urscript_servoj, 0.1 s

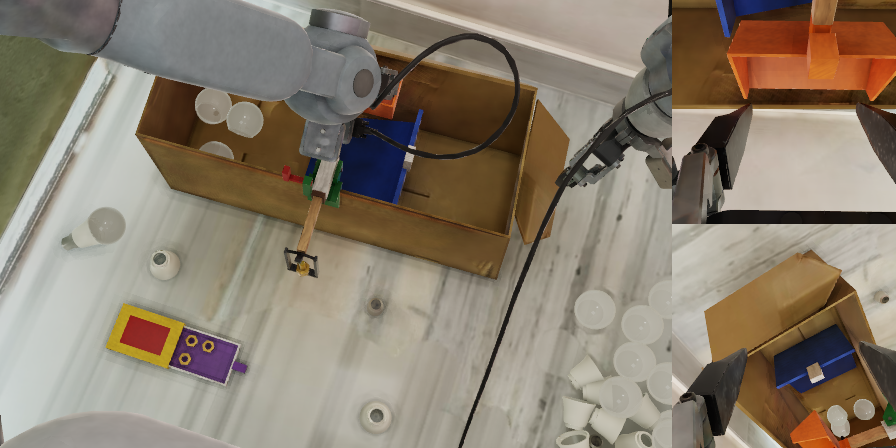R joints 51 69 -127 77 -91 25 38, 538 -185 330, -2 19 -98, -91 41 10, 75. L joints -37 -71 110 -87 25 3 38, 598 106 273, 49 1 -87, -4 100 -1, 67. Camera 110 -14 1211, 29 9 -95, 30 -95 0
servoj([0.8964, 1.2013, -2.2089, 1.3433, -1.5816, 0.4286, 0.6645]) # right
rq_move(66) # right
servoj([-0.6439, -1.2333, 1.9193, -1.5260, 0.4414, 0.0535, 0.6652]) # left
rq_move(86) # left

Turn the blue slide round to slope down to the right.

rq_move(65) # right
servoj([-0.6494, -1.1896, 1.8665, -1.5183, 0.3356, 0.0315, 0.6647]) # left
rq_move(139) # left
